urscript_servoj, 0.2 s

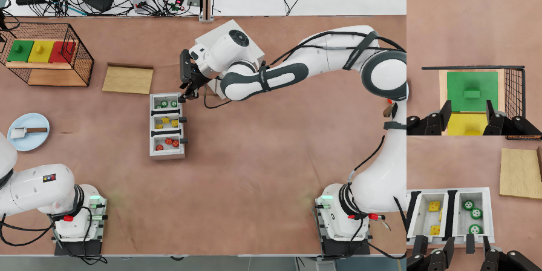R joints 2 53 58 -100 -32 155 -30, 427 111 161, -5 57 -82, 100 8 0, 44. L joints 15 27 9 -84 3 114 -64, 632 833 265, 0 12 -99, 100 -5 -1, 52. Camera -90 27 1044, 34 0 -94, 0 -100 0
servoj([0.0305, 0.9185, 1.0042, -1.7525, -0.5643, 2.7020, -0.5169]) # right
rq_move(129) # right
servoj([0.2657, 0.4710, 0.1611, -1.4681, 0.0452, 1.9853, -1.1247]) # left
rq_move(106) # left

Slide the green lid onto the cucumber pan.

servoj([-0.0334, 1.0169, 1.1009, -1.7257, -0.7607, 2.6294, -0.4076]) # right
rq_move(104) # left
